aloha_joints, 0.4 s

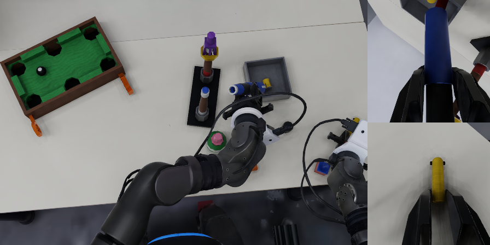R joints 5 -68 12 6 90 8 -27, 261 -411 11, 63 -43 -64, -57 -82 -1, 12. L joints -102 -18 -107 41 11 45 -40, 362 -170 111, 82 -21 -53, -17 80 -58, 28. Camera 75 -3 946, 26 -3 -96, -10 -100 0
[-1.772, -0.315, -1.870, 0.719, 0.199, 0.790, -0.695, 0.34, 0.083, -1.191, 0.210, 0.112, 1.573, 0.143, -0.476, 0.15]

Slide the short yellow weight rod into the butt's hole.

[-1.838, -0.003, -1.815, 0.096, 0.215, 1.077, -0.693, 0.00, 0.139, -1.258, 0.147, 0.032, 1.637, 0.164, -0.512, 0.00]
